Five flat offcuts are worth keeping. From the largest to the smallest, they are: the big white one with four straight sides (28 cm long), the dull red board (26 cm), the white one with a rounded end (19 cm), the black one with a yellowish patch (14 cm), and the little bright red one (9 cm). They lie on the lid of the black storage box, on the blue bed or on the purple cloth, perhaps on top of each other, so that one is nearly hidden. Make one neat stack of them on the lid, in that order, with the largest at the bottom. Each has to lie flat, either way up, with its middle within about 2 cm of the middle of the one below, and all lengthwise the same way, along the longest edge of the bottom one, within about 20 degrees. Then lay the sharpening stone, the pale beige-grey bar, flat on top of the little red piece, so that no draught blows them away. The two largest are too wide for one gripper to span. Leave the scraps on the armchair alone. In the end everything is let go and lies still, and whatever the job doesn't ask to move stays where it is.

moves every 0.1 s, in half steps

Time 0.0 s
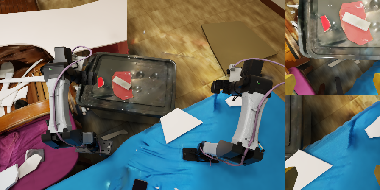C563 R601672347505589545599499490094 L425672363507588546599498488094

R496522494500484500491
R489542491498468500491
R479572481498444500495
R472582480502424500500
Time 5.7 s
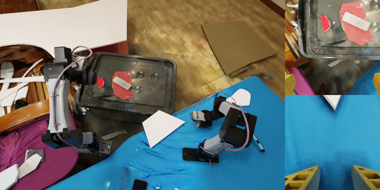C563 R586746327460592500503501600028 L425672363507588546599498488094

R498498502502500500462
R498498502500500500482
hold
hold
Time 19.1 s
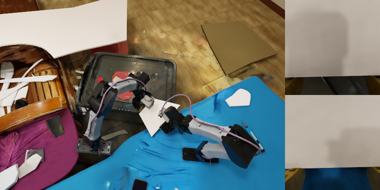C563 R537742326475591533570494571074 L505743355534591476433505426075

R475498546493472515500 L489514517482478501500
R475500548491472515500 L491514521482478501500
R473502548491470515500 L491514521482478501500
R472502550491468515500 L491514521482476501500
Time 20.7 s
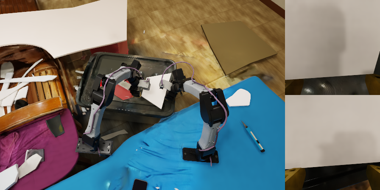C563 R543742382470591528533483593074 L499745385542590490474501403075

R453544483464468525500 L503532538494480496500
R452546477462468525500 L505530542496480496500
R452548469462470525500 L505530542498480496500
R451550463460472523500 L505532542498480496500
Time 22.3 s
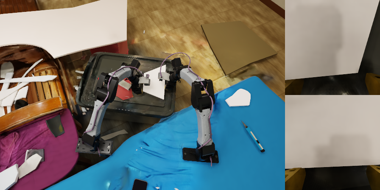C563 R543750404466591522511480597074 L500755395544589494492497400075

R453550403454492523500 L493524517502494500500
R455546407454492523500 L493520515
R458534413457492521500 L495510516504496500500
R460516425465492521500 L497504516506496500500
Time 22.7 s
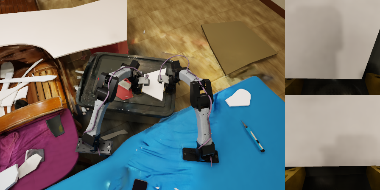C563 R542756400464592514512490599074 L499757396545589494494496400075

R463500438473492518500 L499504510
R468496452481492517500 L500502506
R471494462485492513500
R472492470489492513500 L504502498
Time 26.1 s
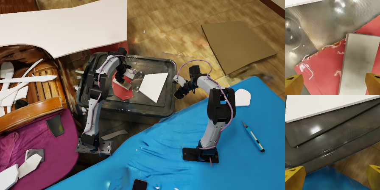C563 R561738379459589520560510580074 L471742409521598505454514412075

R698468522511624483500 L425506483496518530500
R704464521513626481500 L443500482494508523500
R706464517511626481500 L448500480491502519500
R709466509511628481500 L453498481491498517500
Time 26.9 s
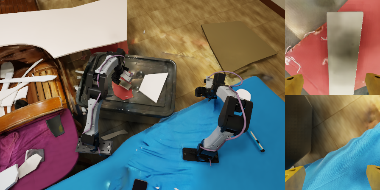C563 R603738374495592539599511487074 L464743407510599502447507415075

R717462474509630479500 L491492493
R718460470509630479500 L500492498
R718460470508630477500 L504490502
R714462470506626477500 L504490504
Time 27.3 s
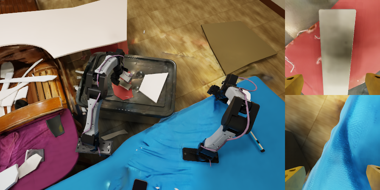C563 R626736372515592536579511439074 L462744406509600500448505415075

R708470461502624478500 L504490506
R681474455501608480500 L504490504
R657472453498592478500 L504490506
R619470459498566478500 L504490506
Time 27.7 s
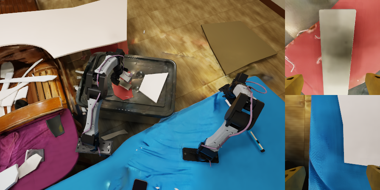C563 R642737370527592527551511414074 L462743406509600500448505415075

R596470465498548476500 L504492504
R582470468496536476500 L504494504
R578470470496530476500 L504496504
R578470474496528476500 L504498504
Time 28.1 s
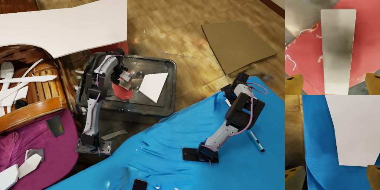C563 R644737369529593524542510410074 L462742406509600501448505415075

R578468476498526476500 L504500502
R571472477498524476500 L504500502
R553480478497518480500
R533486486495512484500
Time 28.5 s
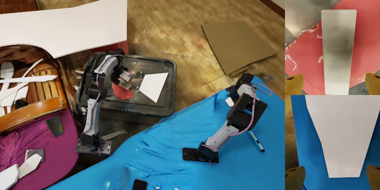C563 R651734366536591521534508406074 L463742407509600501448506415075

R522488492497506486500
R514490497497504490500
R506494500498500494500
R502498500
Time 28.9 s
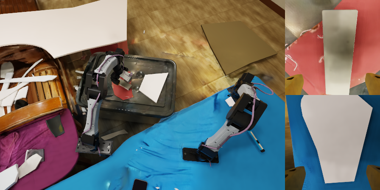C563 R654733365541589518532505405074 L463742407510600501448506415075

hold
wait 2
L500520496496504500500
L497538492494506500500
L497552490490506503500
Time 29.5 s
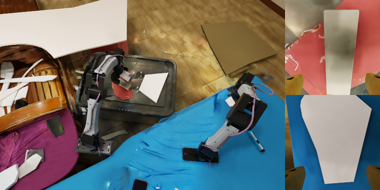C563 R654733365541589518532505405074 L463742407510599502448507415075

L497568488488506503500
L497576484484506505500
L497582484482506505500
L495578482482504505500
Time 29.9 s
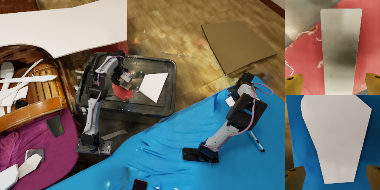C563 R654733365541589518532505405074 L463747407510600499447504415075

L495564486486504503500
L497546490490504503500
L497540492492504503500
L497540490490504503500
L497540490490504503500
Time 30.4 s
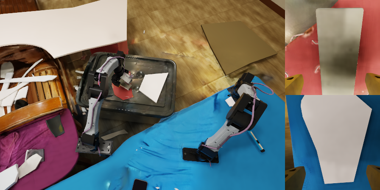C563 R654733365541589518532505405074 L463749407509600498447504415075

L497540490490504503500
L497542486490504503500
L497538486490504503500
L497522488492502503500
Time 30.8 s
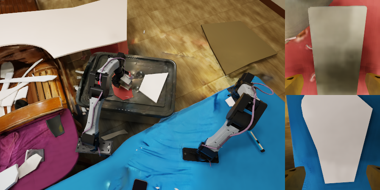C563 R654733366541589519532505406074 L463754406509600495446500416075

L497508492
L498500496
hold
hold
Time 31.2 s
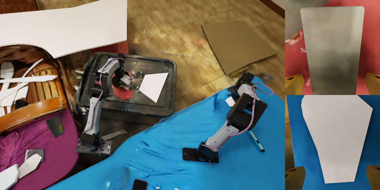C563 R654733366541589519532505406074 L463755405508599493446499416075

hold
hold
hold
hold
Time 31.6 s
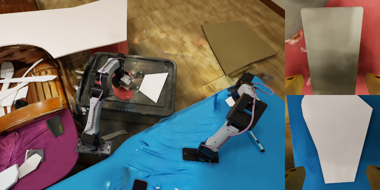C563 R654733366541589519532505406074 L463754405508599493446499416075

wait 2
L500480500504500500500
L500460502508500497500
L500444502512500497500
L500426502516500495500
L502418506518500495500
L503416512518500495500
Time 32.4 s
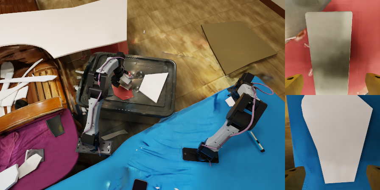C563 R654733366541589519532505406074 L462750404509600495446501416075

L503440510514500497500
L502460506510500497500
L502468504508500497500
L500468504508500497500
L500468504508500497500
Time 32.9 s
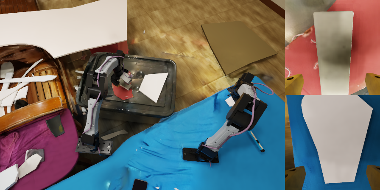C563 R654733366541589519532505406074 L463746405509600498446504416075

L502468504508500497500
L502472504508500497500
L502480502
L500494502
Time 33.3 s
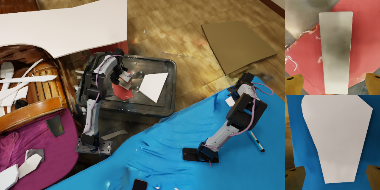C563 R654733366541589519532505406074 L463741406510599502446507416075

L500504502
L500506502
L502506500
L500506500
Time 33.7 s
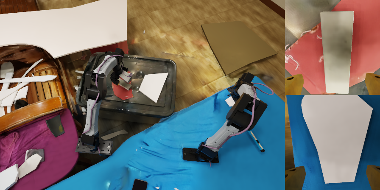C563 R654733366541589519532505406074 L463741406511599502446508416075

L500506500
L500504500
L500504498
L500504498
L500504498
L500524498494500502500
L498544496492500505500
L498560496488502505500
L496570496488500505500
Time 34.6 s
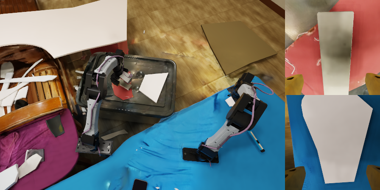C563 R654733366541589519532505406074 L463745405510600500446505416075

L496566498488500505500
L498552502492500505500
L500538504494500502500
L498530506
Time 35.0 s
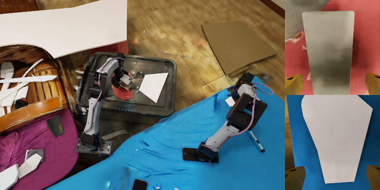C563 R654733366541589519532505406074 L462752404509599495445501416075

L498522506
L500518506
L500516504
L500516504
L498516504
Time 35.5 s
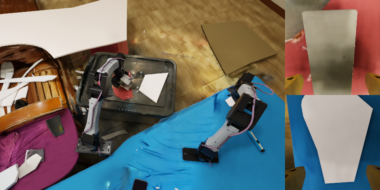C563 R654733366541589519532505406074 L463753405509600495445501416075

L498516504
L498514502
L498508500
hold
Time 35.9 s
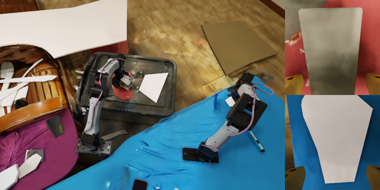C563 R654733366541589519532505406074 L463755405508599494445500416075

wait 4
L498480500502500500500
L498460500506500500500
L498442500510500499500
L500426502514500497500
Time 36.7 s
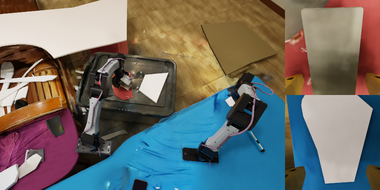C563 R654733366541589519532505406074 L463754405509599495445501416075

L500416502516500497500
L500416504514500497500
L498438500510500499500
L498460496
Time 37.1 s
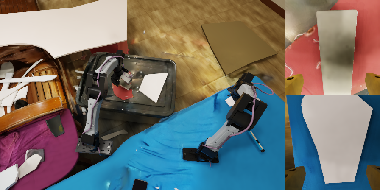C563 R654733366541589519532505406074 L463746406510600500445505416075

L498468496
L498468498
L498468498
L498468498
L498470500
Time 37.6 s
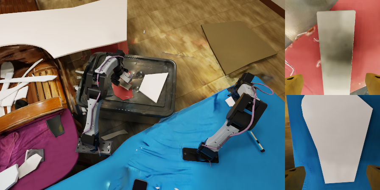C563 R654733366541589519532505406074 L463744406510599501446506416075

L498478498
L500492496
L500506496
L500510496
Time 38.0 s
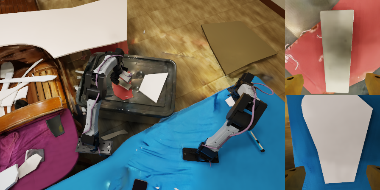C563 R654733366541589519532505406074 L463741406510599502446507416075

L498508498
L500508500
L500506500
L502504500
L500504500
L500504500
L500506500
L500504500
L500504500
L500504500
L500504500
L500504500
L500524500496500500500
L502544498492500501500
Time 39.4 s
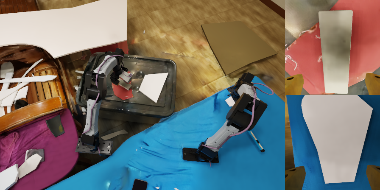C563 R654733366541589519532505406074 L462742406510600502446507416075

L502558498490500503500
L502566498488500503500
L502556502490500503500
L500542506
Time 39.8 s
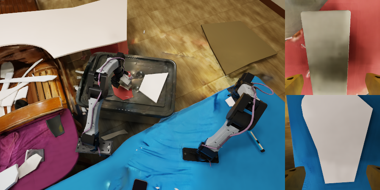C563 R654733366541589519532505406074 L462751404508600495445500416075

L503526510498500500500
L503518510
L503514510
L503512508
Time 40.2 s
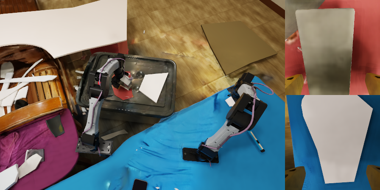C563 R654733366541589519532505406074 L462754404508600494445499416075

L503508510
L503506510
L503506510
L503506508
L502506506
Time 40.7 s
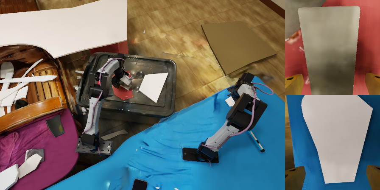C563 R654733366541589519532505406074 L462754405508600494445499416075

L500504502
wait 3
L502478502504500498500
L502458502508500497500
L502442502510500497500
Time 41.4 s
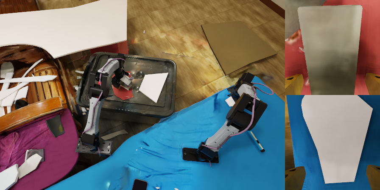C563 R654733366541589519532505406074 L462754405508600494445499416075

L502426504514500495500
L500416504516500495500
L500416502514500495500
L502436500512500497500
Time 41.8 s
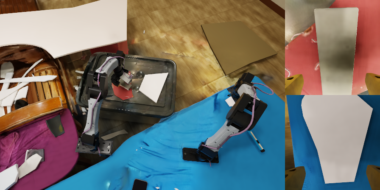C563 R654733366541589519532505406074 L463747407509600500445505416075

L502456496506500498500
L499470492
L498472494
L497472492
L499472492
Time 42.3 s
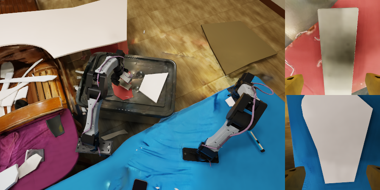C563 R654733366541589519532505406074 L463745406509600501445506416075

L500474494
L500478498
L500488498
hold
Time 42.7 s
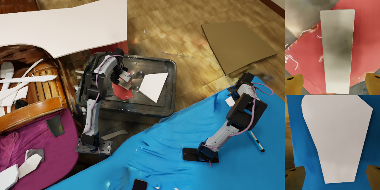C563 R654733366541589519532505406074 L463742406510599503446507416075

L502504496
L500504498
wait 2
L502522500496500500500
L500542498494500500500
L500556498490500503500
L500570498488500503500
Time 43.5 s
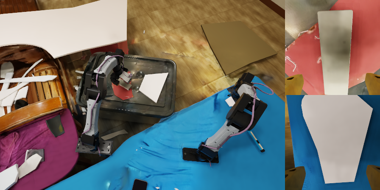C563 R654733366541589519532505406074 L462743406509600501445506416075

L500576498488500503500
L500570502488500503500
L502554506492500501500
L503544508
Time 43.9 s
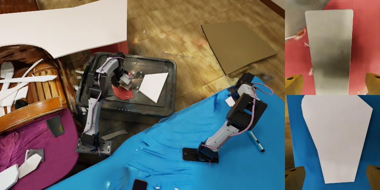C563 R654733366541589519532505406074 L462750405508600496445501416075

L502536506
L502530506
L502530506
L502530506
L502530506
L502530506
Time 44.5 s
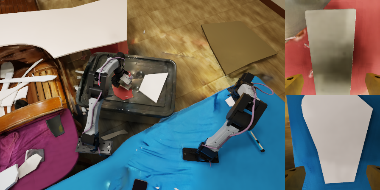C563 R654733366541589519532505406074 L462752405508600496445501416075

L500526502
L500516502
L500502504
L500498504
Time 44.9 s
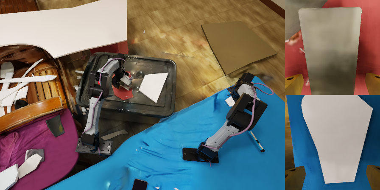C563 R654733366541589519532505406074 L463754405508599494445500416075

hold
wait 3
L498480500504500500500
L498460500508500499500
L500444500510500497500
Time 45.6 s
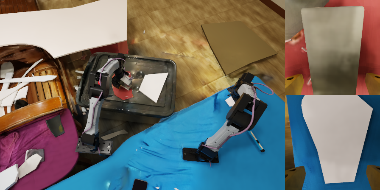C563 R654733366541589519532505406074 L463754405508599495445500416075

L500426500514500497500
L500416504516500497500
L500416506516500497500
L500438502512500497500
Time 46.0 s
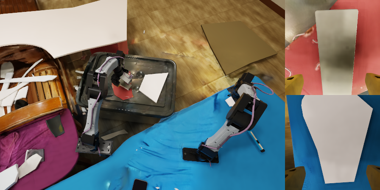C563 R654733366541589519532505406074 L463747406510600500445506416075

L498458498506500500500
L498470494
L498472494
L498472494
L498472494
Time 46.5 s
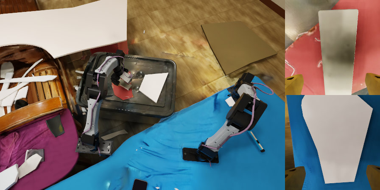C563 R654733366541589519532505406074 L463745406510599501445507416075

L498474494
L498478496
L498490498
hold
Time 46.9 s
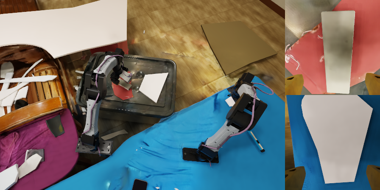C563 R654733366541589519532505406074 L463741406511599503446508417075

L498506498
L498506498
L498506498
L498506500
L500504500
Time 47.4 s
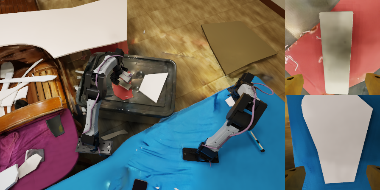C563 R654733366541589519532505406074 L463742406510599502446508416075

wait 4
L500524500496500502500
L498544498492500503500
L498558498490500503500
L500572498488500503500
L500568500488500503500
L502558504492500503500
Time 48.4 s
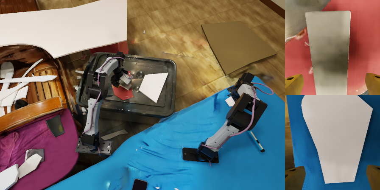C563 R654733366541589519532505406074 L462750404508600496445501416075

L503540508
L503530510498500500500
L503522510
L503520510
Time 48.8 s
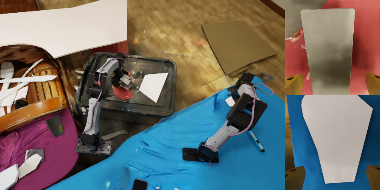C563 R654733366541589519532505406074 L462752405508600495445500416075

L502520506
L502518506
L502518506
L502518506
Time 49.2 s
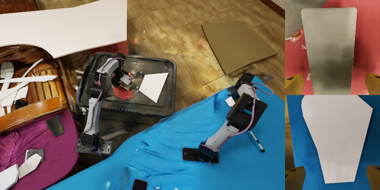C563 R654733366541589519532505406074 L462753405508600495445500416075

L502516504
L502510502
hold
L502498504
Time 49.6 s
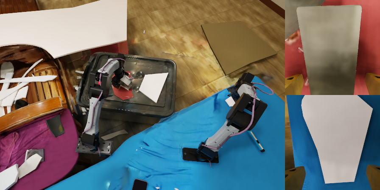C563 R654733366541589519532505406074 L462755405508600494445499416075

hold
hold
hold
hold
L500500498498500500460
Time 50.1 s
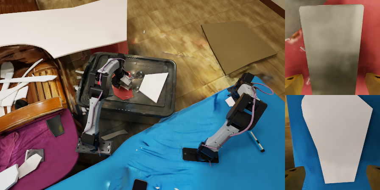C563 R654733366541589519532505406074 L462755406508600495445500416066

L500500498500500500460
L500500498498500500460
L500500500500500500460
L502500500500500500460
